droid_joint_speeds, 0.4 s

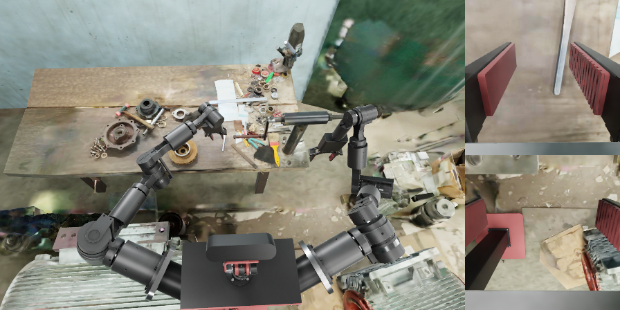R joints -69 61 127 -112 44 142 16, 450 -431 153, 3 1 -100, -2 -100 -1, 86. L joints 6 93 -40 -29 -57 78 -51, 647 66 70, 20 -12 -97, -1 -99 12, 47. Camera -136 30 1343, 47 -3 -88, -4 -100 1

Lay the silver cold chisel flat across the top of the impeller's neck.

[0.00, 0.00, 0.00, 0.00, 0.00, 0.00, 0.00, 0.00, -0.15, -0.01, 0.64, 0.26, -0.64, -0.46, 0.34, 0.44]
